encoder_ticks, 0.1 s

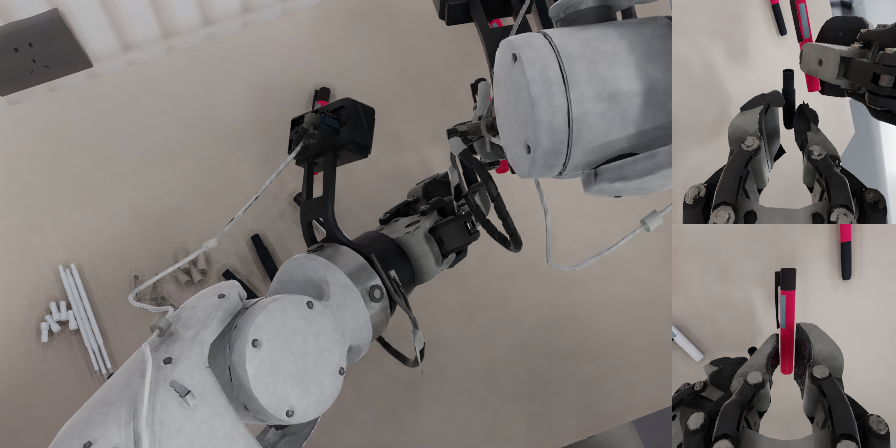R joints 18 -95 -52 -79 101 43 -8, 460 -22 82, 33 -6 -94, -17 -98 0, 11. L joints 34 -52 2 -81 -21 -12 -8, 422 15 68, 34 -82 -47, -29 -56 77, 8. Camera 235 197 745, 29 -11 -95, -35 -94 0
2254,971,1456,1153,3194,2532,1959,11,2438,1457,2068,1124,1804,1915,1952,8

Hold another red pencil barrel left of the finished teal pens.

2258,952,1424,1218,3096,2494,2079,0,2459,1425,2049,1165,1832,1874,1968,0
